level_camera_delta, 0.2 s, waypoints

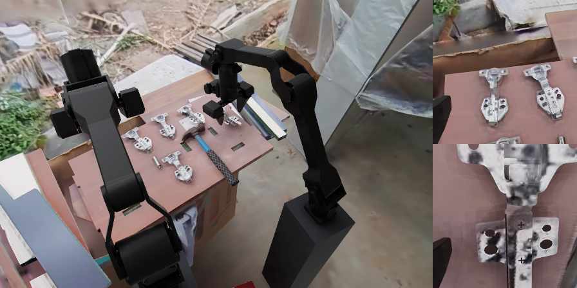R 46 648 741, 7 100 -1, 73 -4 68, 86. L -280 454 523, -33 67 66, 89 -1 45, 86. Camera 725, 0 73 68, 100 0 0

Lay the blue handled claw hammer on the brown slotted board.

R500485501501500500500 L500500500
